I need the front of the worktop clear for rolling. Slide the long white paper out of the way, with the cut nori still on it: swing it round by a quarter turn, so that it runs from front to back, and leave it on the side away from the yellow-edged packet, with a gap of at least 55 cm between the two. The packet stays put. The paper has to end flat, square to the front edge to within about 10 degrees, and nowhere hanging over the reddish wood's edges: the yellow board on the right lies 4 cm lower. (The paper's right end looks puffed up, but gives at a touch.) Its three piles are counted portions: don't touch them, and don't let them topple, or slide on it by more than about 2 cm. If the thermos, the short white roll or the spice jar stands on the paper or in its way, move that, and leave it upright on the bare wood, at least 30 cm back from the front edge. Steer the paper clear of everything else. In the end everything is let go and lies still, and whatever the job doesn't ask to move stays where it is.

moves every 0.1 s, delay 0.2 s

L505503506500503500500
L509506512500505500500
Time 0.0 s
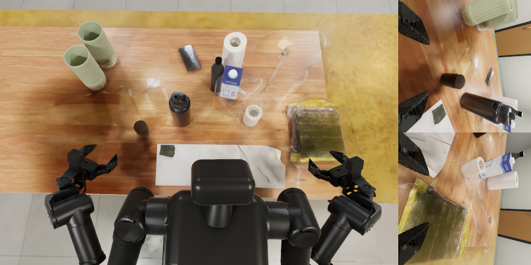C573 R619770309471559575594503535095e584747198 L401769314533558575592499461095e421736193

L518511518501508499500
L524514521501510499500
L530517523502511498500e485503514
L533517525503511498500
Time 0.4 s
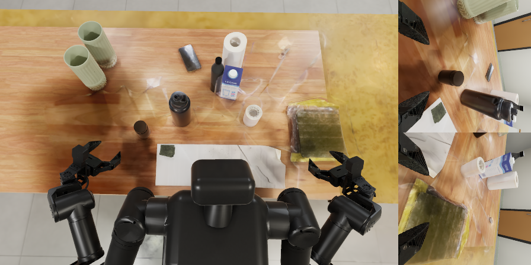C573 R619770309471559575594503535095e584747198 L406772318539558572588499453095e418737196

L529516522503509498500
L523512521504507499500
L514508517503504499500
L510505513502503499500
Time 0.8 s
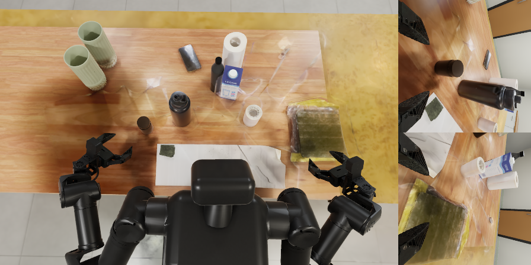C573 R619770309471559575594503535095e584747198 L417778327549554568581499442095e413739202

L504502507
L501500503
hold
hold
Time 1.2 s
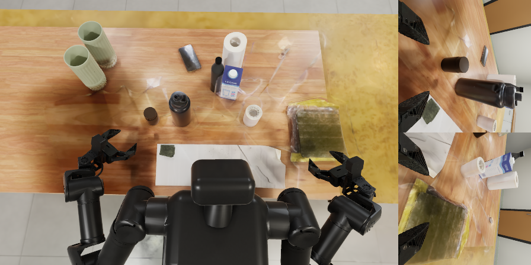C573 R619770309471559575594503535095e584747198 L421780331552552568579500439095e413741205

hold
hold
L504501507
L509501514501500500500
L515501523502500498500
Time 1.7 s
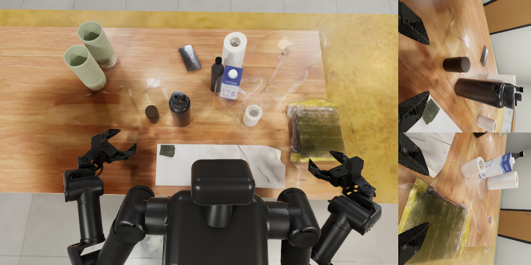C573 R619770309471559575594503535095e584747198 L421780331552552568579500439095e412742206

L517501527503500498500
L520502532503501498500
L522503534503501498500
L522506534503500498500
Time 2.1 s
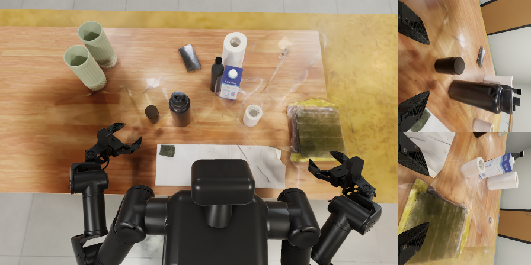C573 R619770309471559575594503535095e584747198 L426780340553549569579500439095e412745212

L523510533
L523513531
L522514529
L518513524
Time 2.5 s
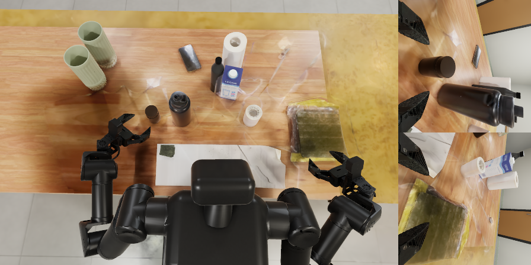C573 R619770309471559575594503535095e584747198 L435784353554546571580501439095e413750222

L516511520
L511507514
L509505510
L504502505
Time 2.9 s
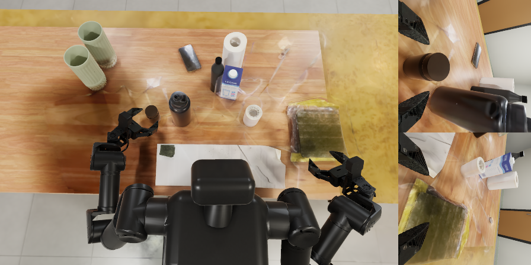C573 R619770309471559575594503535095e584747198 L442789361554546571579501439095e414753230

L503501502
L501500501501500499460
L501500501501500499460
L500500500500500499460
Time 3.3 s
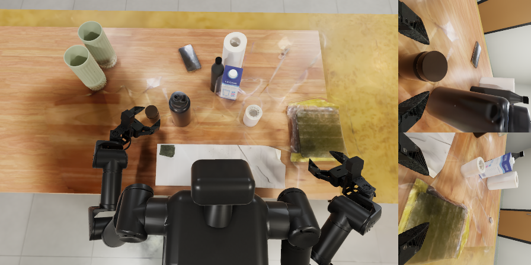C573 R619770309471559575594503535095e584747198 L443790363554546571579501439094e415754232

L501499500500500500461
L500500500500500500478
L500500500500500500479
L500500500500500500479
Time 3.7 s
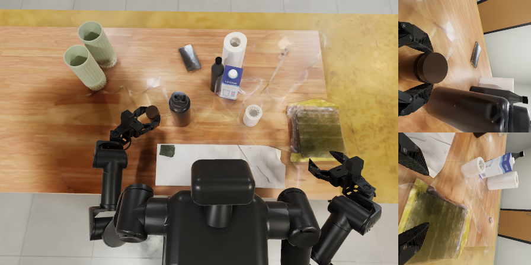C573 R619770309471559575594503535095e584747198 L443790363554545571579500439062e415754232

hold
L500494500
L500488500
L500481501
L499478501
L499479501
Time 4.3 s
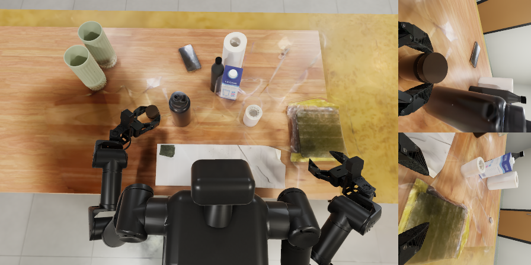C573 R619770309471559575594503535095e584747198 L444787363554546571579500439062e415754232

L499480501
L500488501
L500493501
L499498501
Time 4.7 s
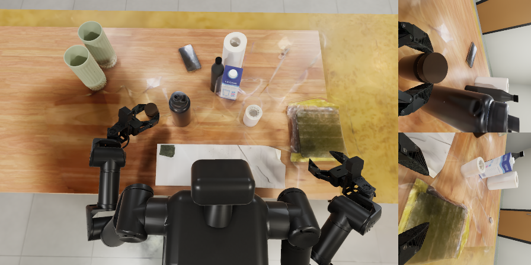C573 R619770309471559575594503535095e584747198 L444781363554546571579500439062e413753233

L499498501
L499498501
L500498501
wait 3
L493498500501499500490
L485498499501498500490
L475500498500495499490
L469502497500494499490
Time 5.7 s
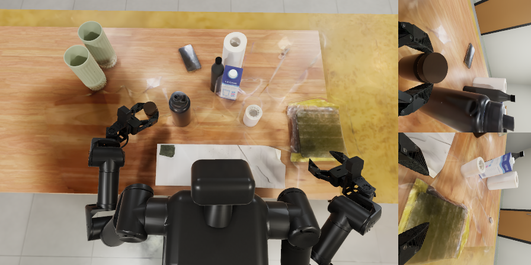C573 R619770309471559575594503535095e584747198 L442779364554544572580501440062e413753233

L460502497500492500490
L454503497499490500490
L450503496499489500490
L449503496500489500490
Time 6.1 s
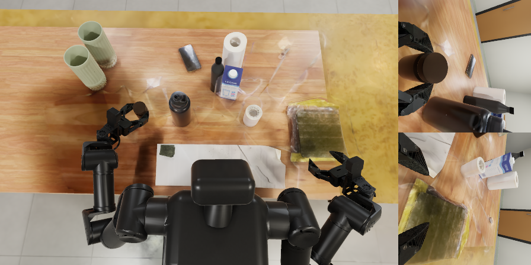C573 R619770309471559575594503535095e584747198 L429778364547544576585501447062e413752231

L448503495500489500490
L448503494499489499490
L448503494499489499490
L448502493500489500490
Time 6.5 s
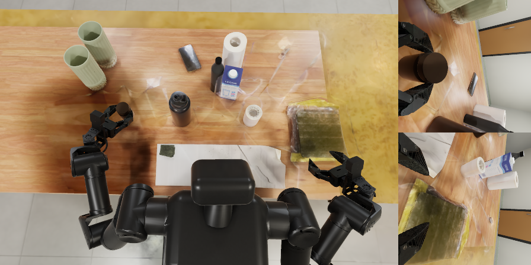C573 R619770309471559575594503535095e584747198 L409779363536544582592501460062e412752229

L448501493500489500490
L448501493500489500490
L451502493500490500490
L453501493500490500490
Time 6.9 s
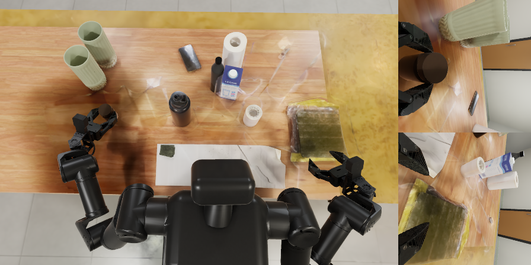C573 R619770309471559575594503535095e584747198 L388779361523544587597500474062e411751229

L467511495500493500490
L480521497500496500490
L492524498
L499521499
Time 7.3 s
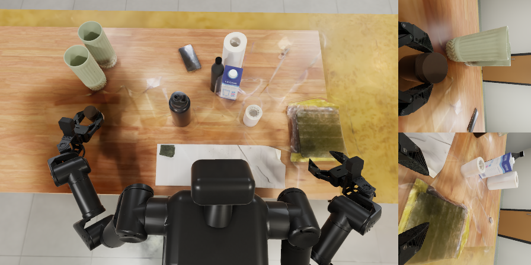C573 R619770309471559575594503535095e584747198 L372781360514543589599500485062e410751231

L501514500
L501511500
L501508500
L501507500
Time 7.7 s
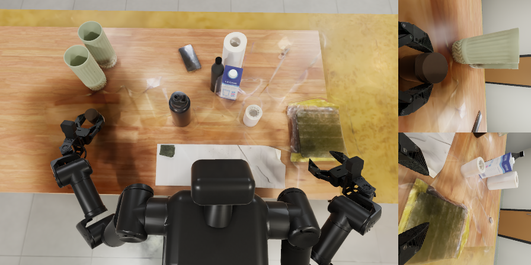C573 R619770309471559575594503535095e584747198 L371788360513544589599500486062e411752231

L501505500
L501503500
L501502500
L501502500
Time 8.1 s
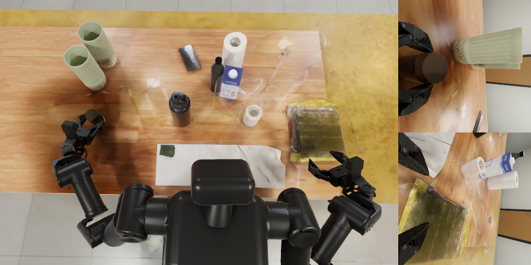C573 R619770309471559575594503535095e584747198 L371789360513544589599500486062e412752232

L501502500
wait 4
L500500500500500500534
L500500500500500500534
L500501500500500500531
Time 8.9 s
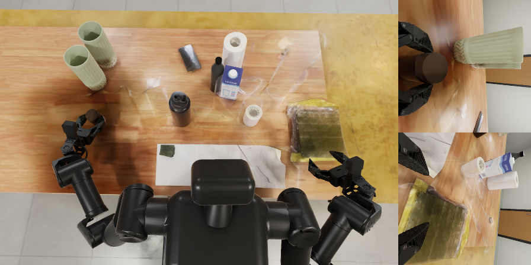C573 R619770309471559575594503535095e584747198 L371790360513544589599500486063e412752232

L500501499500500500517
L500502499499500500505
hold
hold
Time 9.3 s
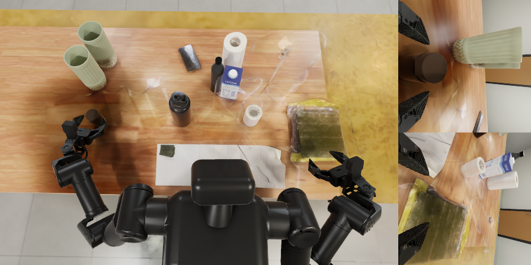C573 R619770309471559575594503535095e584747198 L371789360513544589599500486095e412752232

hold
L499496490
L498492480
L496482469
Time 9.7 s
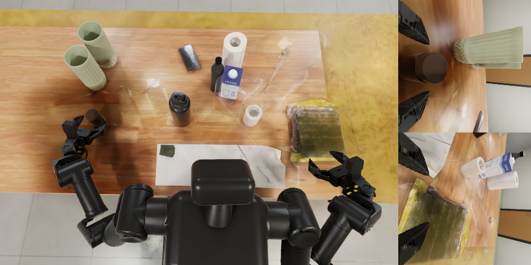C573 R619770309471559575594503535095e584747198 L372789359513544589599500485095e412752231

L496476463
L512468468499505499500
L530464475499510497500
L548468493500516495500
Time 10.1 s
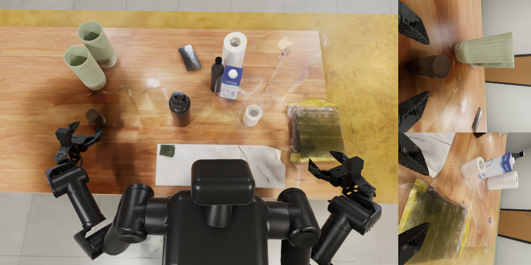C573 R619770309471559575594503535095e584747198 L372782348515544588599499484095e412750223

L557476506500519494500
L562479513500520494500
L563478515501520495500
L563476515502520496500
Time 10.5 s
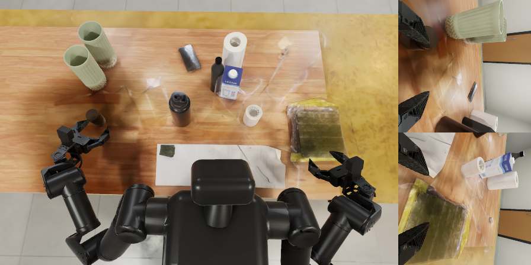C573 R619770309471559575594503535095e584747198 L391770345537543582592492462095e409746219

L563475514503520496500
L563475513503519498500
L563475512504519499500
L564474510504519500500
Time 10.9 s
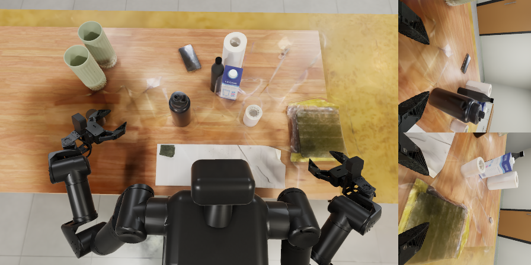C573 R619770309471559575594503535095e584747198 L416761350561539569578488438095e404745226

L564474510504519502500
L561475507505518503500
L557476505505517503500
L548481503503514503500
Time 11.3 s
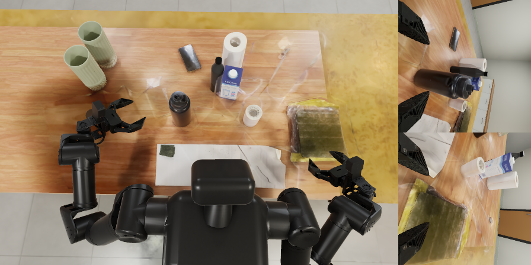C573 R619770309471559575594503535095e584747198 L441752353576536553560492420095e400743236

L540483502503512504500
L528488502502508503500
L521491501502506502500
L511495500501503501500
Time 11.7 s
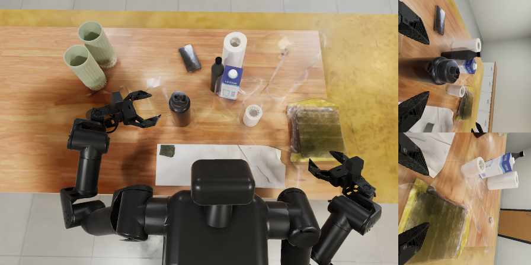C573 R619770309471559575594503535095e584747198 L459745353583538541544499410095e397741246

L504497500
hold
hold
hold
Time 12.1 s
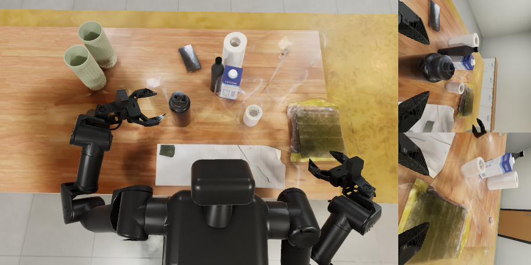C573 R619770309471559575594503535095e584747198 L463744353584539538541500409095e396740249

L506502502
L511504505
L517507507
L521508509
L525510510
L526510511
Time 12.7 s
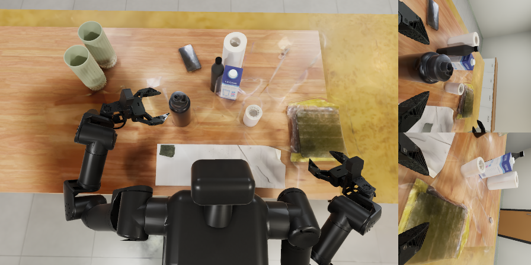C573 R619770309471559575594503535095e584747198 L468746355584539538541501409095e398741251

L523509510500501499500
L520507509
L514504507
L510503504
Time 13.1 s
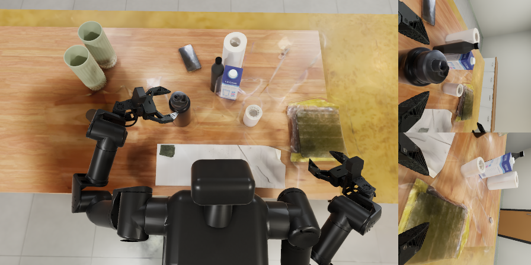C573 R619770309471559575594503535095e584747198 L477750359584538538541500409095e401744256

L504502503
L502501501
L500500501500499499460
L500500501500500499460
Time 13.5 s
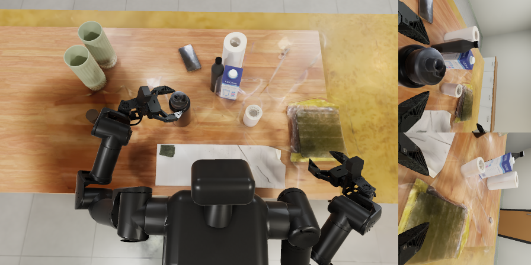C573 R619770309471559575594503535095e584747198 L481751360585538537540500408095e403745258

L500500500500500500460
L500499500500500500472
L500499499500500500479
L500499500500500500479
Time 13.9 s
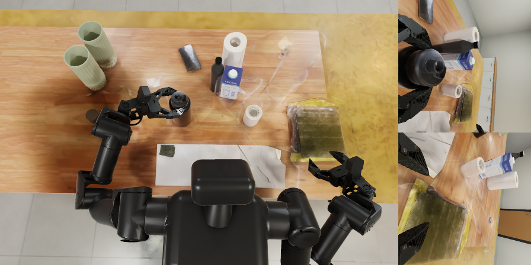C573 R619770309471559575594503535095e584747198 L481751360585538538541500409073e403745258

L500499500500500500479
L500493500
L500488500
L501480500
L500473502
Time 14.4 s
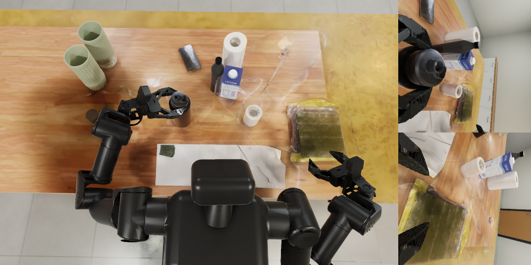C573 R619770309471559575594503535095e584747198 L481751360584538538541499409073e403745258

L500469503503500499490
L499472504503500499490
L500480503503500499490
L500487503503500500490
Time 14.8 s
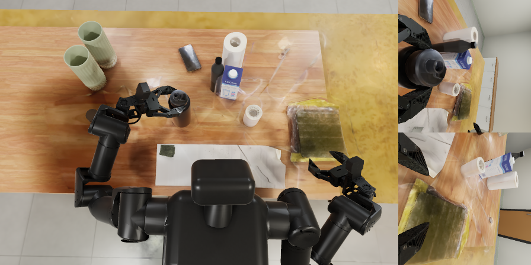C573 R619770309471559575594503535095e584747198 L481745359584539537541497409073e402744261

L500491502
L501491503
L501491502
L501492502
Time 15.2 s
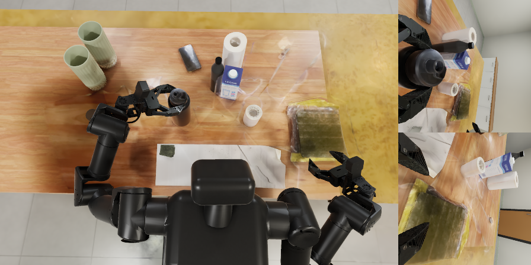C573 R619770309471559575594503535095e584747198 L480743359584539537541498409073e402743262

L500493502
L500495502
L500497501
hold
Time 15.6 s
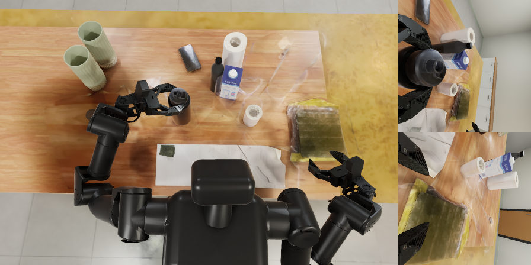C573 R619770309471559575594503535095e584747198 L481742360584539537541499409073e402743262

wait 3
L506500503
L513500506501501500490
L522500510
L528501513
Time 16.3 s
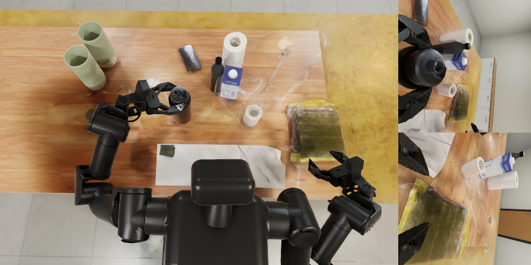C573 R619770309471559575594503535095e584747198 L482741361585538538541500409073e403743263

L537500516
L543500518
L545500518
L545500517
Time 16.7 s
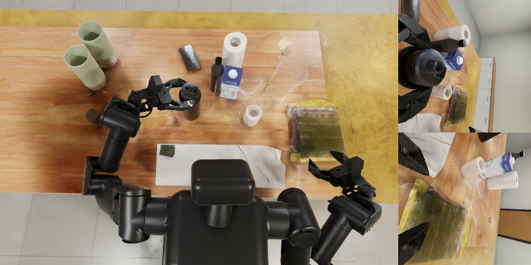C573 R619770309471559575594503535095e584747198 L494741366585538538541500409073e409745271

L530511511
L517521504
L504525502
L502523499
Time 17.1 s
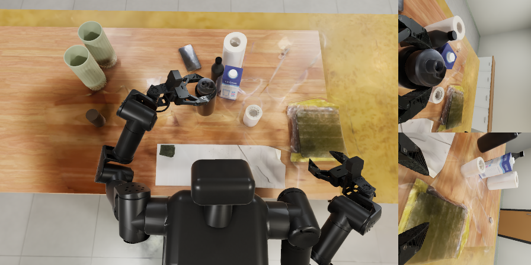C573 R619770309471559575594503535095e584747198 L509743371585537537540501408073e418746279

L502514499
L501511499
L501508499
L501507499
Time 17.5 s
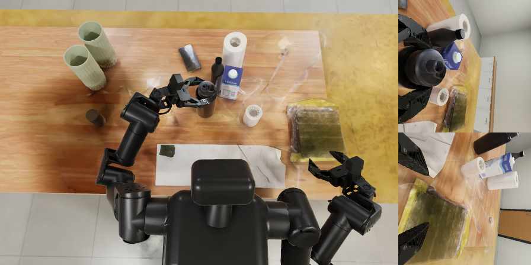C573 R619770309471559575594503535095e584747198 L509749371585538538540500409073e419748277

L501505499
L501503499
L501502498
L501502498
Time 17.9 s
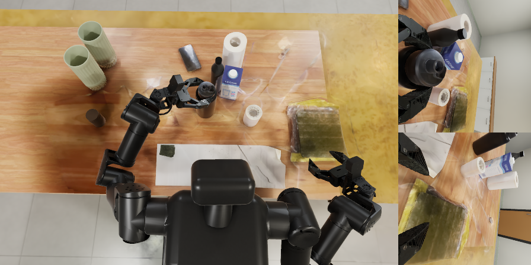C573 R619770309471559575594503535095e584746198 L509751371585538538540500408073e419748276

L501502499
L501502499
L500502499
L500502499
R499500500499498498460 L500502499500501500522
R499501499499496496460 L500502499500501500522
R498501499498493493460 L490500496499500501520
R498503498497492491460e522481488 L481499492497500501511
R496504498496489489460e527476487 L471489488
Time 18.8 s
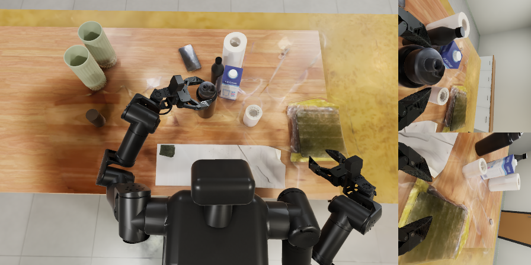C573 R619770309470561574593499538067e586745197 L509750371585537537539501408088e418748276

R495506494494487488460 L466483486
R496506495494487487463 L462485474501501500500
R496506495495487487476 L462491461503504499500
R494507493495487487489 L469511450503506499460
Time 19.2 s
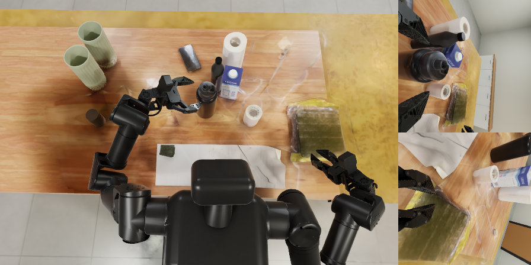C573 R618772308470570565585488551017e594738193 L499743365586537535538500407095e411746271

R494509492494487488500 L477526446503506499460
R493510491493486488500e521478497 L482537443501507498460
R494511490493486488500e521477498 L482539444501506499460
R493514487493486489500 L481542445500504500460
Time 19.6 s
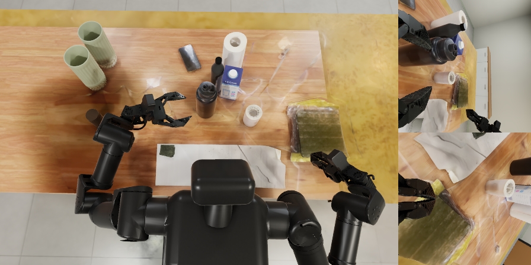C573 R616775305473579554571479567000e601731192 L488745346590532529529506404071e403746251

R492516485492486490500 L482541445499503500460
R489521479492486494500 L482542446498501502460
R486525476492485497500 L482542446497500503474
R487528473493490505500 L482541445496498504488
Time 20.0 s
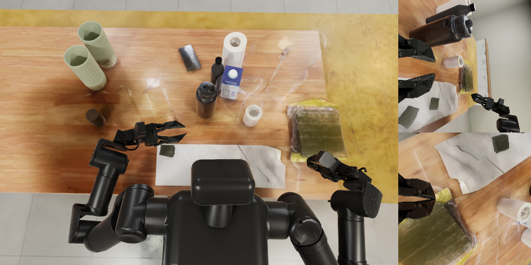C573 R613780301475588541553477581000e608724191 L481758325592530524522510403019e403744226

R485526475495494513500 L481541446495496505500
R489521481498499517500 L481540445494495506500
R491517487500502518500 L481539444493495506500
R492512493502503518500 L479536444492493507500
